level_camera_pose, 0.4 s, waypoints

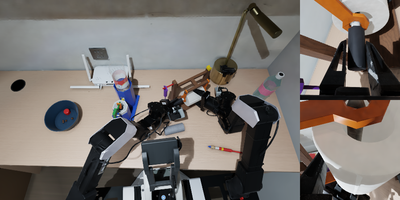R 171 773 428, -72 24 65, 12 97 -22, 69. L 91 764 385, 65 30 69, 33 71 -62, 20. Camera 851, -4 88 46, 100 5 0
R543693357428524565512597478069 L523691346565530569533571438020

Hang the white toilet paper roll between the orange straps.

R542693357427524564512597477063 L524691346565529570534571439000
